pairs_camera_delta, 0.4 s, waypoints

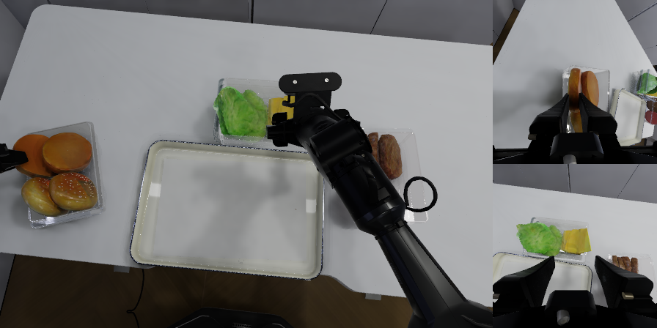R 101 -72 657, -4 -25 97, 100 -6 2, 72. L -442 -9 718, 37 -13 92, 85 -36 -39, 17. Camera 759, 1 -33 -95

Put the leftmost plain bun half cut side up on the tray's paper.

R: position x=+0 y=+0 z=+0 grip=-1 | L: position x=+0 y=+0 z=+0 rotation rx=+0.1 ry=+0.0 rz=+0.1 grip=-2
